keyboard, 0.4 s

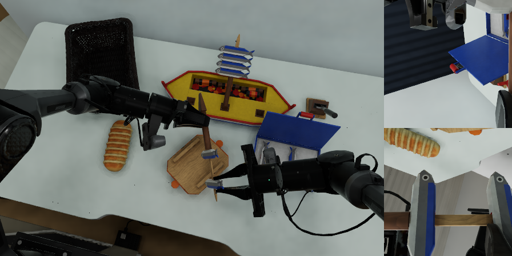R 63 639 124, -86 50 -1, 17 27 -95, 19. L 23 616 256, 93 35 -16, -31 92 22, 13. Camera 823, 0 93 37, 100 0 0

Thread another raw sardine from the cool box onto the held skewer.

R> f1 z13 L> x13
